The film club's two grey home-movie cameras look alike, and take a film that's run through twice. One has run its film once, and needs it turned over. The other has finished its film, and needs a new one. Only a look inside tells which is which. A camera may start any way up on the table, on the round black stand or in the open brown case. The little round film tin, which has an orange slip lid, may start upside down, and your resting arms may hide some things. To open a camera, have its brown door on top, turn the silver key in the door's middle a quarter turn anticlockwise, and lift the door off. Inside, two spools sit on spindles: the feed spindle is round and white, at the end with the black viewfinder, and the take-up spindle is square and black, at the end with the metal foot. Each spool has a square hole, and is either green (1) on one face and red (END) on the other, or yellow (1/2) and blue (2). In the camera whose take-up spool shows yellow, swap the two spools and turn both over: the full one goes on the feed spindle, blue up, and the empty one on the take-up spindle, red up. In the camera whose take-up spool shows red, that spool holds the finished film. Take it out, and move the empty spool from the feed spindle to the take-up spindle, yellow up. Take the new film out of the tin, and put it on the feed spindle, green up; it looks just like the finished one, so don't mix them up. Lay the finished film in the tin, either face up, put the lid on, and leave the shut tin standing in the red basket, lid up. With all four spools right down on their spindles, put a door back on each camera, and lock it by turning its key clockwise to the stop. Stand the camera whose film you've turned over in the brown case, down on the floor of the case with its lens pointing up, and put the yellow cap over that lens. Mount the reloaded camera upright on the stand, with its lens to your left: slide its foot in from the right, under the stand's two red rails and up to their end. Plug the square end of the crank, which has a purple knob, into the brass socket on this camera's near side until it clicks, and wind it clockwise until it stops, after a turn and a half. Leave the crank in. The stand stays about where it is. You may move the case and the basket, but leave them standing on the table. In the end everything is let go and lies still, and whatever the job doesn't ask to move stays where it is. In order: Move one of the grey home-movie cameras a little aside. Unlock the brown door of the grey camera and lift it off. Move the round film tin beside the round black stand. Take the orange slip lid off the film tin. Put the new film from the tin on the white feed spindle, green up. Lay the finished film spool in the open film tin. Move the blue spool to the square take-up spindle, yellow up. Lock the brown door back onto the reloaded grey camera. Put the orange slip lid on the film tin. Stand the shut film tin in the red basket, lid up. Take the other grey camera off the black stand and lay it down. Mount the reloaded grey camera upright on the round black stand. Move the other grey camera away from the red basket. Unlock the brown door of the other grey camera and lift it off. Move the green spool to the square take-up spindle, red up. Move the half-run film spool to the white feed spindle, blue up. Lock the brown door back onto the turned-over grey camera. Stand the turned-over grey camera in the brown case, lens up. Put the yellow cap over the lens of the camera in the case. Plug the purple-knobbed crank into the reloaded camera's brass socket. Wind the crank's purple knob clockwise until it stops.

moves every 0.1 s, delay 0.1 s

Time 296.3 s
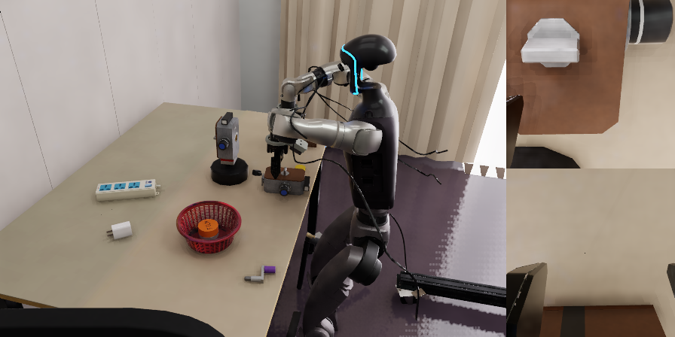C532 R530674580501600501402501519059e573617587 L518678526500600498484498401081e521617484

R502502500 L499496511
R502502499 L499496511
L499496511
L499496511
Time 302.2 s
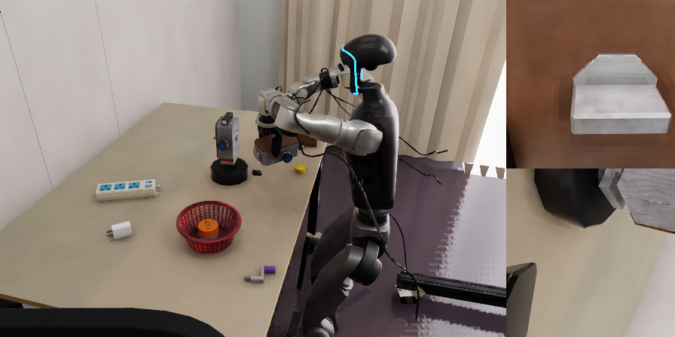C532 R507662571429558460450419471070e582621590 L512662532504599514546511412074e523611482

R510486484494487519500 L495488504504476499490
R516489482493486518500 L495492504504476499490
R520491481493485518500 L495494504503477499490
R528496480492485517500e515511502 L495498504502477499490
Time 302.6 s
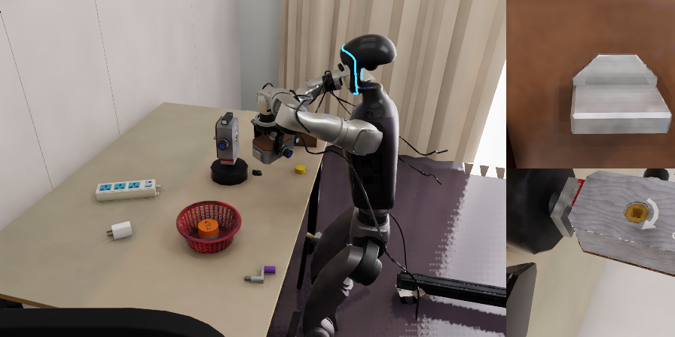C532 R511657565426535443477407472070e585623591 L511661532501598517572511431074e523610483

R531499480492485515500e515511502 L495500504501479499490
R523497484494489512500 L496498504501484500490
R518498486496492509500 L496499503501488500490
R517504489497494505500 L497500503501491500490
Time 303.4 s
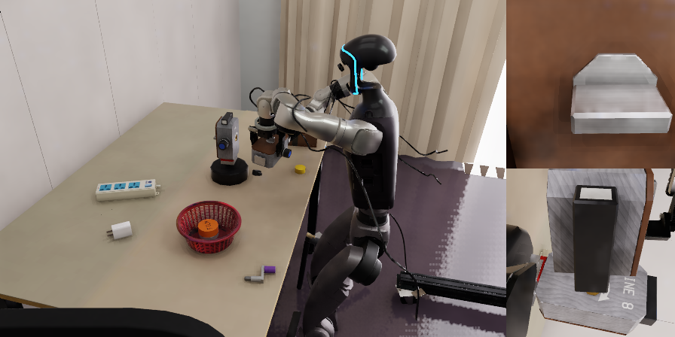C532 R525659555434515426499402481070e591627591 L510665532499599514589507454074e523612487

R509505496498498501500 L498497504502497501490
R508505496 L498497504502497500490
R508506496498498500500 L497496504502497501490
R509505495 L497497504502497501490
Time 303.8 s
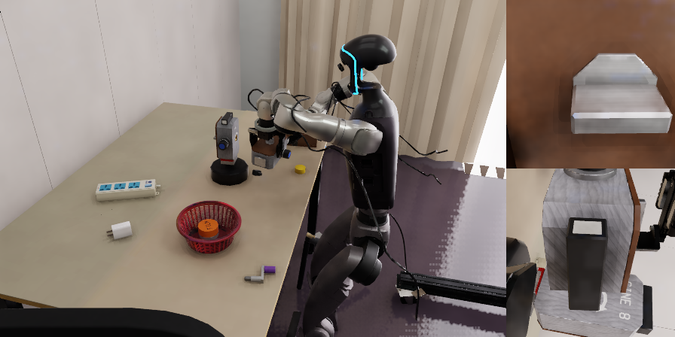C532 R527659554436513425501402482070e591627591 L510666532499599514590507457074e523612487

R506505497 L498496504e499503500
R504503498 L498495503
R502503499 L497493504
R502503499 L497492504
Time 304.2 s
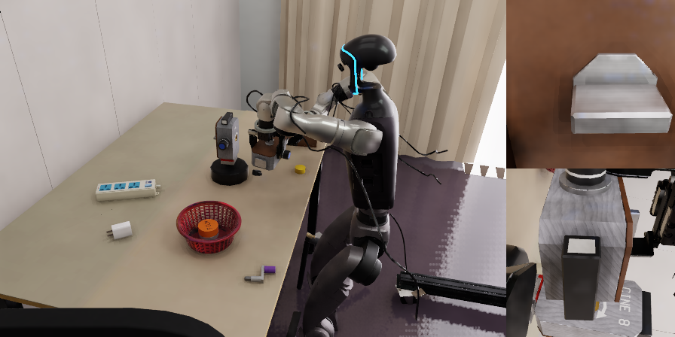C532 R528660553436512424502401483070e592628591 L510666532499599514591507460074e522614487

R502503499 L497493503
R503503499 L498494503
R502502499 L498495503
L499497501
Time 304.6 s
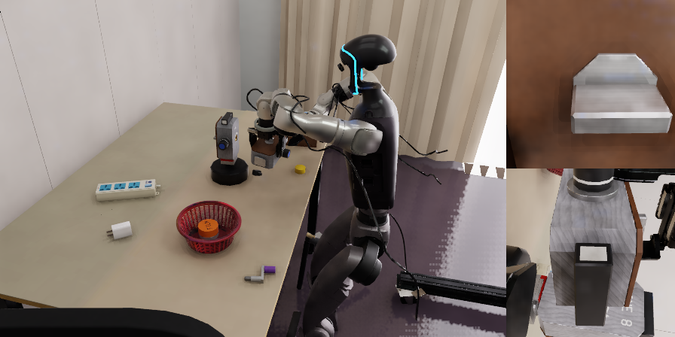C532 R529661553436512424501401484070e592628591 L509665533498599515591508459074e522613487

hold
hold
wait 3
R492502489499500502500
R485504480498501504500
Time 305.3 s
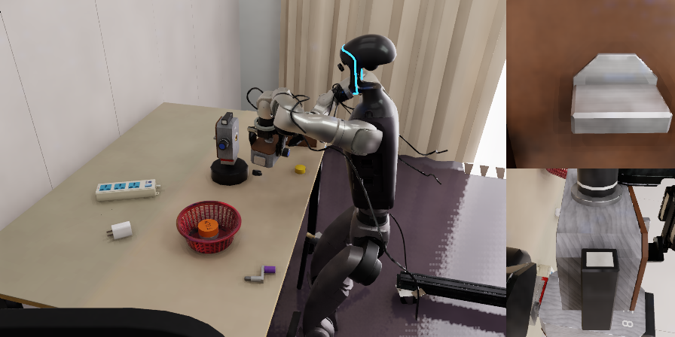C532 R528661552437511424501401484070e591629591 L509665533498599515591508459074e522613487

R486504481499501503500
R486501485
R486500487
R486498485
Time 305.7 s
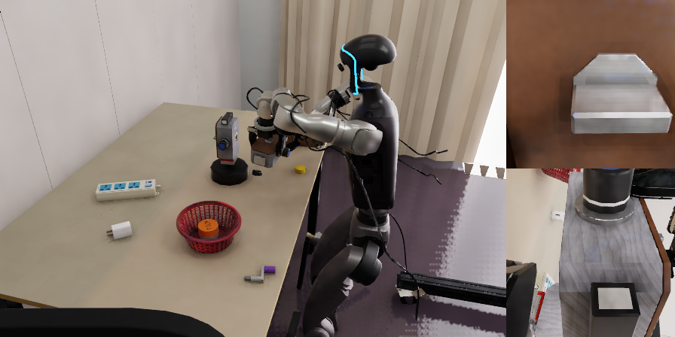C532 R524663546436510424503401485070e588632591 L509665533498599515591508459074e522613487

R490497492
R492497493
R492497492
R491497491
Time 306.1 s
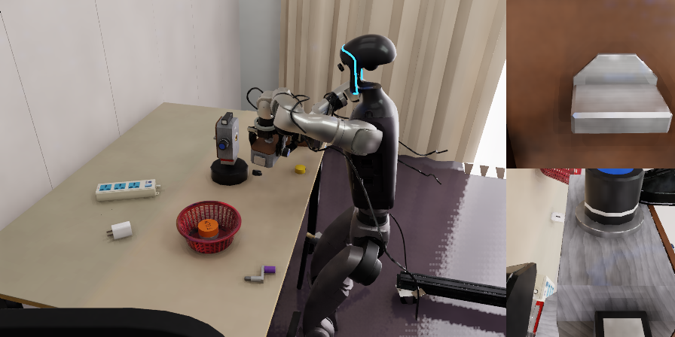C532 R522663543436510424503401484070e586634590 L509665533498599515591508459074e522613487

R492496492
R492496493
R492497493
R493497493
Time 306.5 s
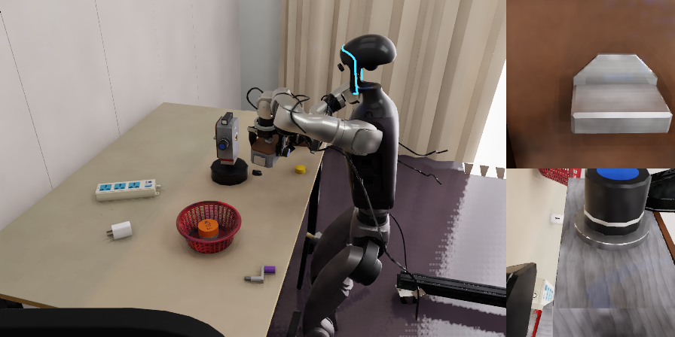C532 R520664540436510424503401485070e584635590 L509665533498599515591508459074e522613487

R494497497
R496496499
R497496499
R498496498
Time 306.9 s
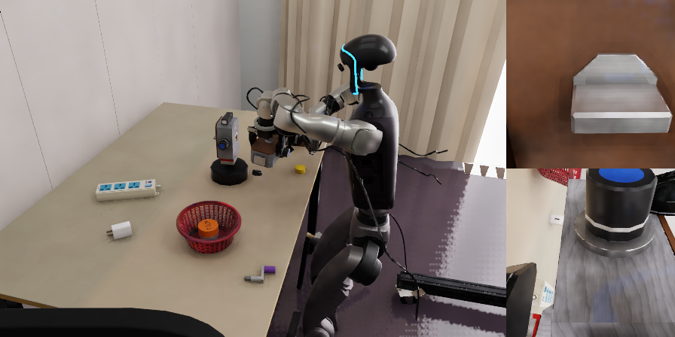C532 R519664540436510424503401484070e583636589 L509665533498599515591508459074e522613487

R497496498
R498496499
R499497499
hold
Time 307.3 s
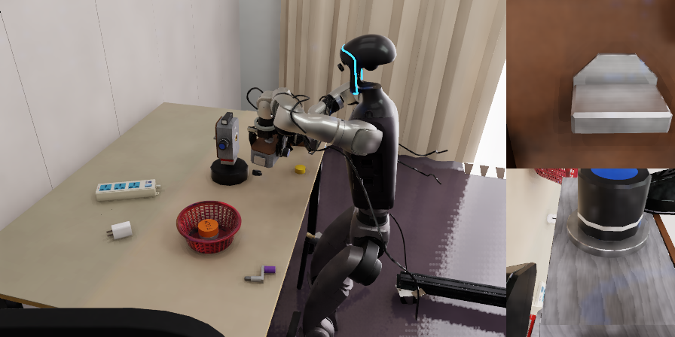C532 R518663539436509424504401485070e583636589 L509665533498599515591508459074e522613487

hold
hold
R500500500500500500460
R500500500500500500460
R500500500500500500460
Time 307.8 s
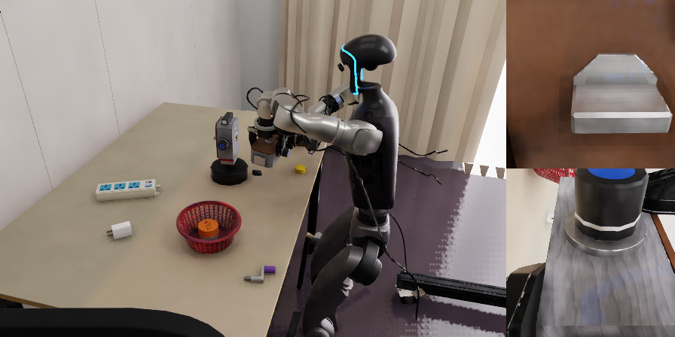C532 R518663539436509424504401485054e583636589 L509665533498599515591508459074e522613487

R500500500500500500460
R500500500500500500460
R500500500500500500460
hold
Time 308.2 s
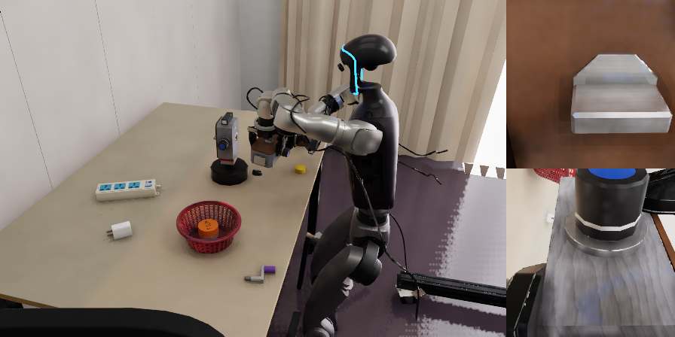C532 R518663539436509424504401485054e583636589 L509665533498599515591508459074e522613487

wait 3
L500500500500500500514
L500500500500500500509
L500500501500500500508
R499494500498500503490 L500503499
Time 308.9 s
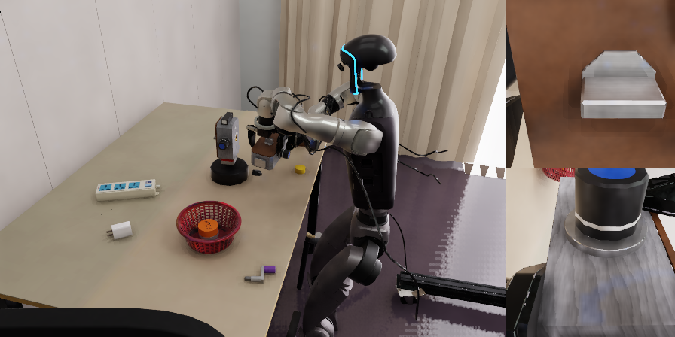C532 R518664539436512424501401483054e583636589 L509664534497599516591509459081e522613487

R499494500498500503490 L500503498
R499496500 L501503498
L501503499
L501500499
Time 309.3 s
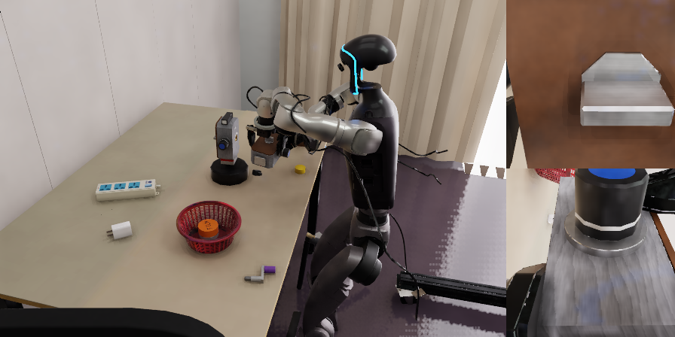C532 R518663539436510424503401485054e583636589 L509664533497599516591509459081e523613487

L501497498
L501482496
L501468495
R502497510497502499490 L501461496502502499500
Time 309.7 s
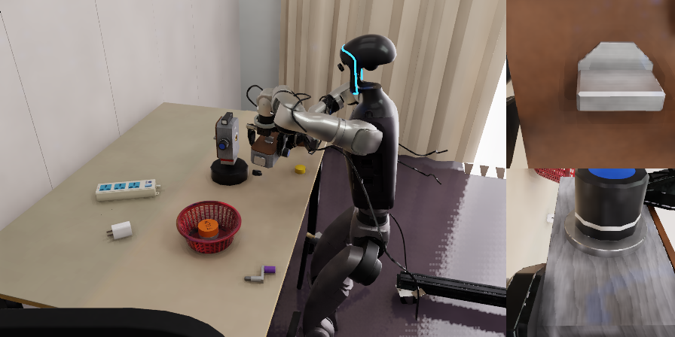C532 R518663539436509424504401485054e583635590 L509661533497599516591509459081e523611486

R504493520495505498490 L502463497505504498500
R507489532491508496490 L502471500509506498500
R507486537489510496490 L504478505511507498500
R508485539488510496490 L506482508512509498500
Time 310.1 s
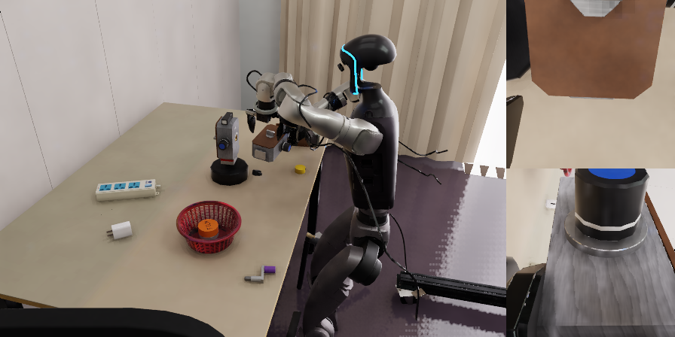C532 R520661547431507428501401490054e587633590 L509649532499597523589511456081e525605483

R505489527491507497490 L506489507508507498500
R505490527490508497490 L507492509510507498500
R506489531488509496490 L510493513512507497500
R507489536489511495490 L510493514514507496500
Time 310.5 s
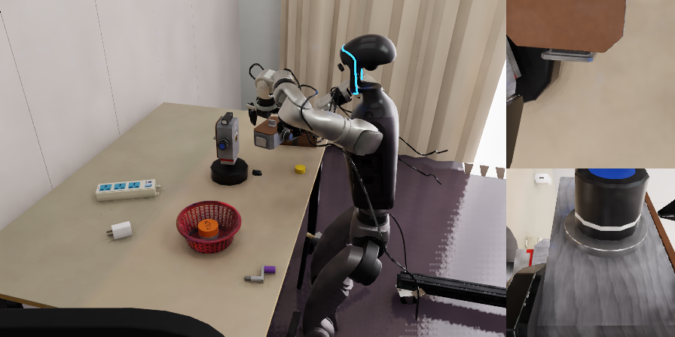C532 R522657559423501436496400503054e592629591 L511645535504593535585515450081e525607479

R508488538487512494490 L513493519516508496500
R510489539484513493490 L515493524518508496500
R507493531487511495490 L513494520514507497500
R507492532486511494490 L516495525516506496500
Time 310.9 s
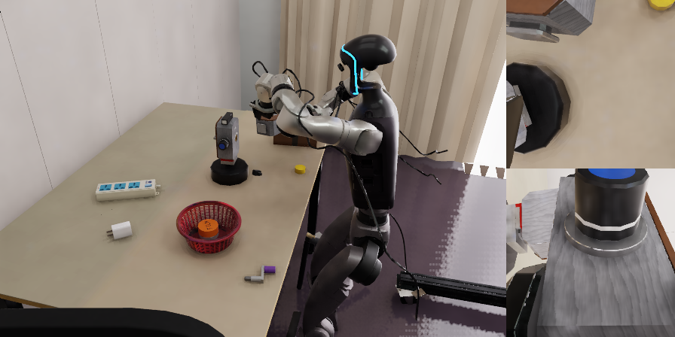C532 R525653571415498448492402517054e596626591 L515644541511586551582520447081e523611478

R509492535484512493490 L520498531519507495500
R511492541483514492490 L525501537521507493500
R511494538483514492490 L525500539521506494500
R509495528487510493490 L520499530516504495500
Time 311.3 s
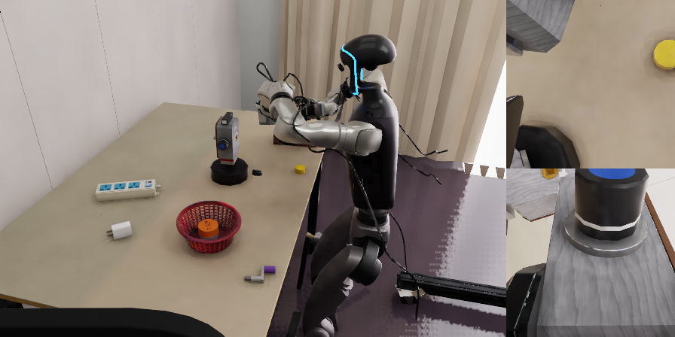C532 R528651582408496460489407536054e598624591 L521646552520572566581526447081e521618480

R508496526487510494490 L519500530516503496500e496524512
R508496525487510494490 L520502532516503495500e497527514
R509497525487510493490 L520504533516502495500
R509497525487510494490 L518502533516502497500
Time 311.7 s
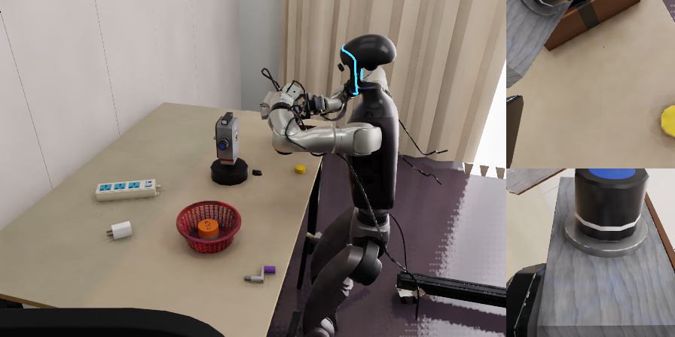C532 R530650589404497471487414550054e600623590 L529649563528558576581529449081e520627485

R509497524487509494490 L518505534515501496500
R510498524487509494490 L520507535515501496500
R508497518491507496490 L513504523510500497500
R508497516491506496490 L511506522510499497500
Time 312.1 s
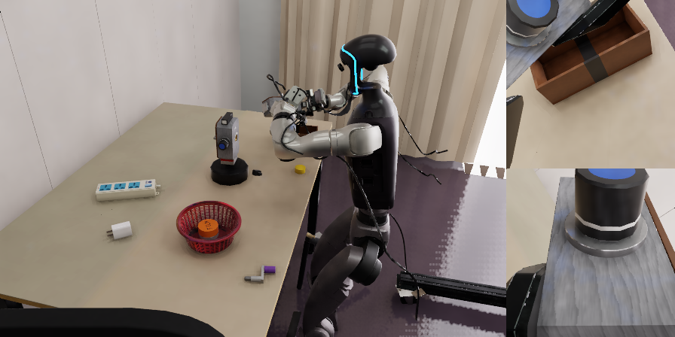C532 R532650596402500481488423562054e601622590 L535652574531545584582532453081e522635491

R509498516490506495490 L515508526511500496500
R510497520487508495490 L521513533513501495500
R508497515491506497490 L512507523509500498500
R509498517488508496490 L504502511505500499500
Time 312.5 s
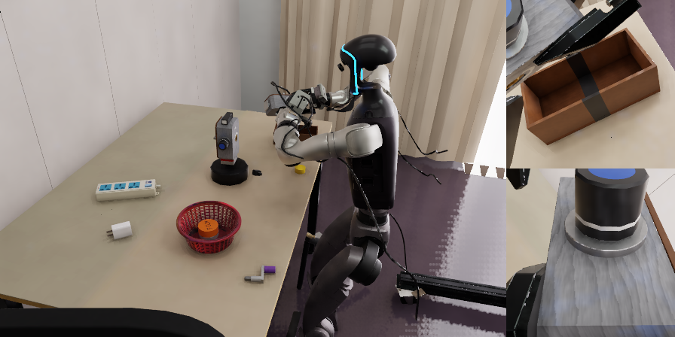C532 R533650600401504487488430571054e602621590 L540656582532534588584533456081e524641496

R512499519485509494490 L501497502
R514500523481512493490 L504496500
R514501524480512493490 L505497500
R513503521479511494490 L505497500
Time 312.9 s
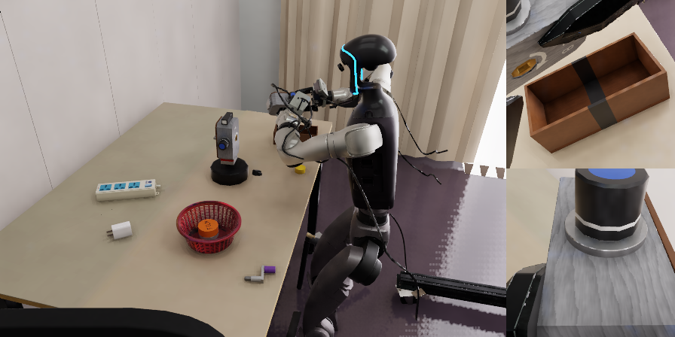C532 R536651606401511498493448585054e604618589 L539656584531533589584534458081e525642498

R514503520479512494490 L504497500
R514505517480511495490 L503497500
R514506515480511495490 L502498500
R513510509480510495490
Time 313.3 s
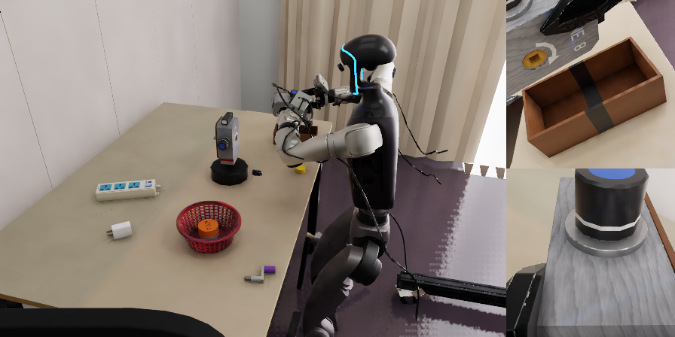C532 R539654611402519507502472596054e606616588 L540656584532532589584534458081e525643498

R514512505480510495490
R512513500482508497490
R511511498486507498490
R509508498490505499490
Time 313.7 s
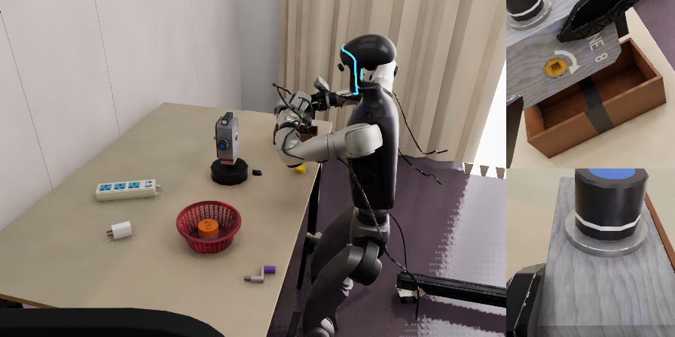C532 R542659611404526513513495599054e607615587 L540656584532532589584534457081e525643498

R508506498493504499490
R507503500496503499490
R506503500
R506503502
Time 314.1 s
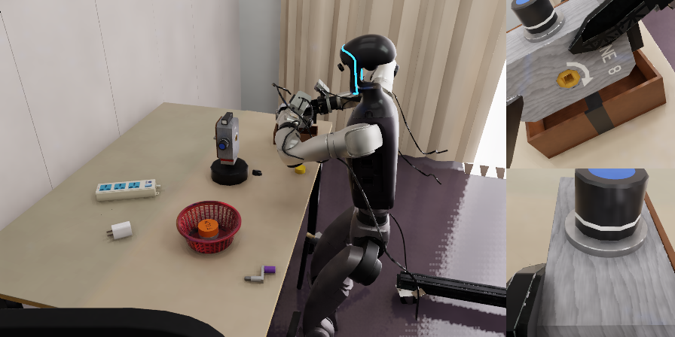C532 R543662610405529515516503599054e607615587 L540656584532532589584534457081e525643498

R505504503
R504502502
R504499502503499502490
R504497502503499501490
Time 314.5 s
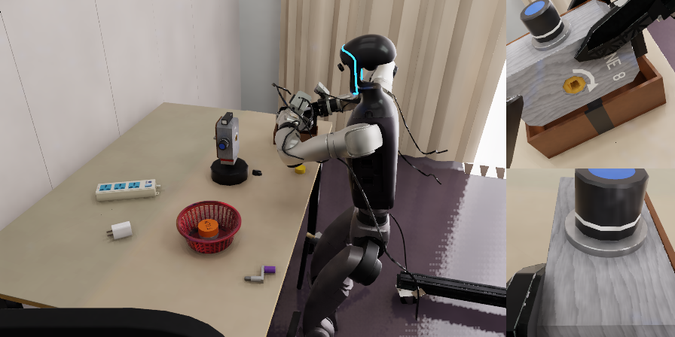C532 R543664610406530516518504598054e606616587 L540656584532532589584534457081e525643498

R504496501503498501490
R504496501503498501490
R504495501502498501490
R504495501502498501490
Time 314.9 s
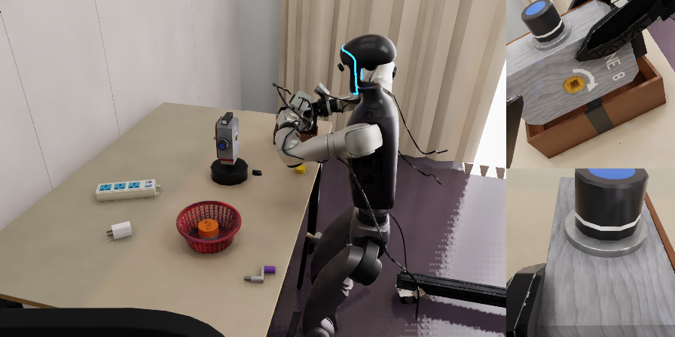C532 R543664610406529517518503598054e606616588 L540656584532532589584534457081e525643498

R503496500
R502497502
R502499502
hold
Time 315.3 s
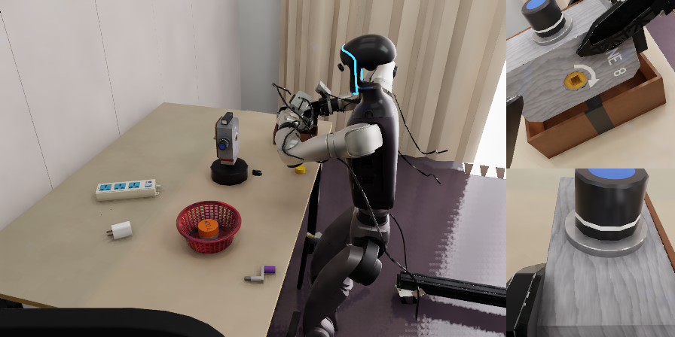C532 R544664610405528515516502599054e606616587 L540656584532532589584534457081e525643498

hold
hold
hold
hold
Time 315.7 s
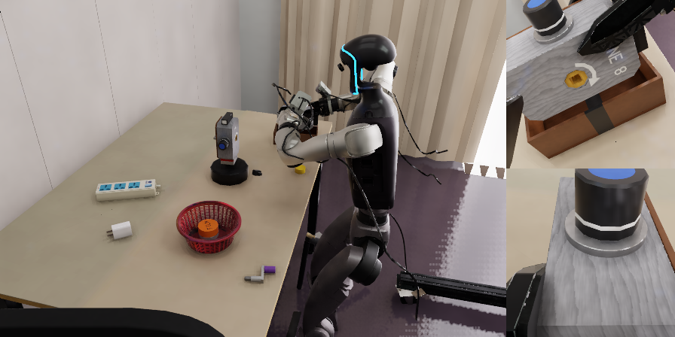C532 R544664610405528515516502599054e606616588 L540656584532532589584534457081e525643498

R499502502501500500490
R497504503502500501490
R497506503
R497507501
R498508501
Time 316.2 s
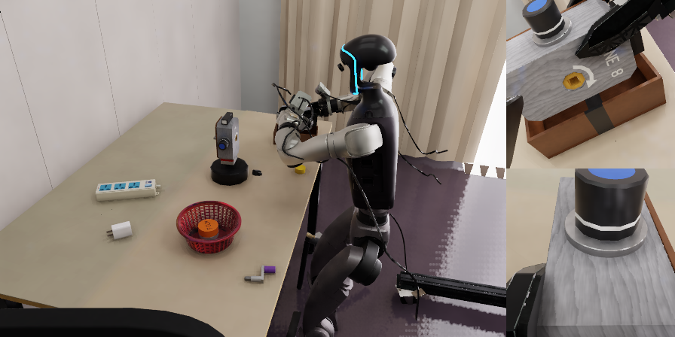C532 R543665611405527516516501599054e606618588 L540656584532532589584534457081e525643498

R498507500
R499508499
R499508499
R499508498
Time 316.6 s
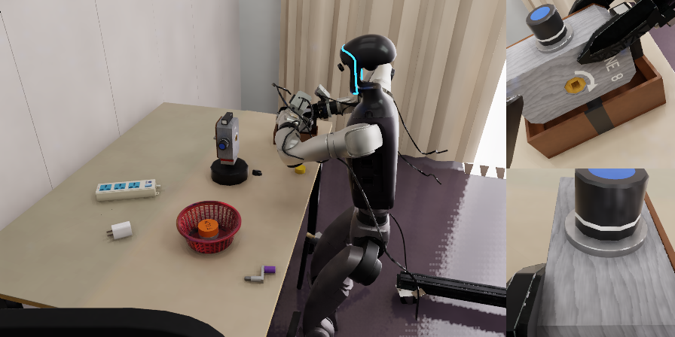C532 R543667612405527516516501599054e605620589 L540656584532532589584534457081e525643498

R499507498
R498507497
R498508497
R499509497
